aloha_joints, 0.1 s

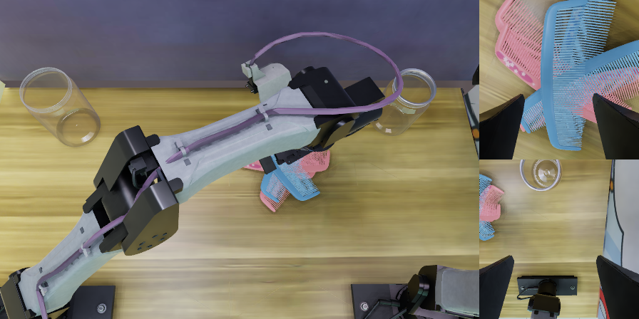R joints -12 86 110 -88 -6 -10, 274 -357 308, 44 0 -90, -2 -100 -1, 87. L joints -61 141 132 -82 -29 -91, 272 -83 71, 41 24 -88, 50 -87 0, 72. Camera 2 -1 717, 36 -1 -93, -1 -100 1
[-1.073, 2.465, 2.305, -1.425, -0.500, -1.595, 0.83, -0.214, 1.504, 1.917, -1.531, -0.098, -0.167, 1.00]

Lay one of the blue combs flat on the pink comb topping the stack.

[-1.064, 2.470, 2.299, -1.413, -0.519, -1.595, 0.84, -0.214, 1.504, 1.917, -1.531, -0.098, -0.167, 1.00]
